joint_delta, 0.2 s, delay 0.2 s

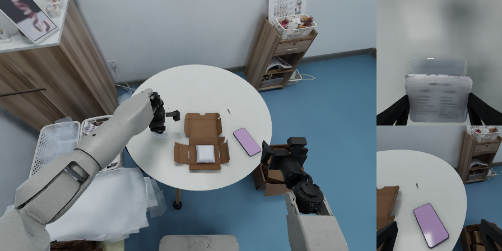R joints 30 -3 -4 125 -4 -26 0, 450 -256 234, 93 -3 -36, -3 -100 0, 89. L joints 38 30 -54 -66 -32 28 73, 633 197 54, 0 -5 -100, -100 -5 0, 61. Torso joints -135. Base. Camera 165 60 834, 52 0 -85, -1 -100 0

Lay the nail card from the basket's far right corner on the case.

L499488500522500490484459 B500500500
